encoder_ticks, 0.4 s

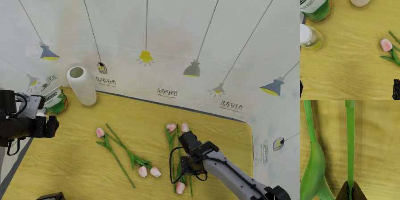R joints 31 86 46 -52 -1 27, 186 -194 34, -3 -1 -100, 6 -100 0, 5. L joints 15 69 82 -76 7 12, 257 359 270, 46 0 -89, 1 -100 1, 94. Camera 25 -14 895, 50 1 -87, 7 -100 2
2402,3024,2571,1460,2036,2359,5,2217,2835,2982,1184,2131,2188,94

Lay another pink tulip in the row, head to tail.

2415,3063,2563,1496,2032,2381,17,2217,2835,2982,1184,2131,2188,94
